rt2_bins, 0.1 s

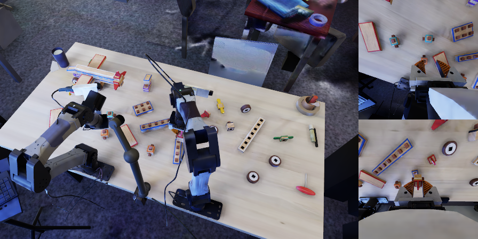R 244 -95 106, -1 1 -100, 4 -100 -1, 30. L 177 262 93, 36 13 -93, 38 -92 2, 50. Camera -246 -248 1037, 51 17 -85, 32 -95 0

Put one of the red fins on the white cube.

0 128 129 126 128 127 131 255 128 128 128 128 128 128 118
